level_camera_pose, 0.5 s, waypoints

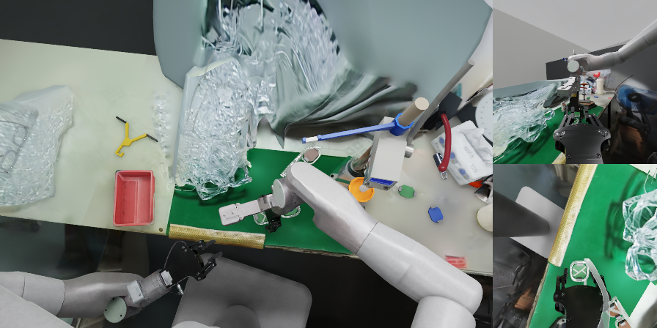R 52 984 150, -21 98 -5, -26 0 97, 59. L -78 868 51, 83 -26 49, 50 0 -86, 25. Camera 1003, 0 96 29, 100 0 0
R513746288479598495474500597059 L481717263583474549550500414025

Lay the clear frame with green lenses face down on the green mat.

R517731286480598495474500597038 L481717263583474548550500414026
